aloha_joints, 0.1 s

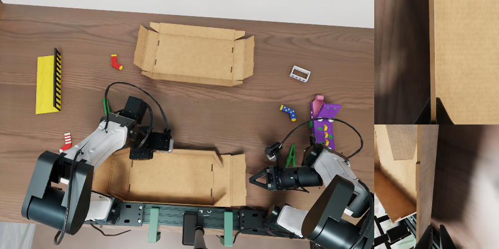R joints -25 84 30 -66 -42 -45, 124 -184 65, -4 77 -64, 10 -63 -77, 6. L joints -15 87 38 -38 20 74, 206 138 35, -3 -35 -94, -100 -1 4, 3. Camera 10 23 925, 31 1 -95, 6 -100 1
[-0.267, 1.522, 0.670, -0.666, 0.346, 1.296, 0.03, -0.436, 1.474, 0.521, -1.156, -0.737, -0.793, 0.07]

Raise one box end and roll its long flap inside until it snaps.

[-0.278, 1.551, 0.650, -0.692, 0.329, 1.292, 0.00, -0.470, 1.525, 0.503, -1.096, -0.723, -0.753, 0.06]
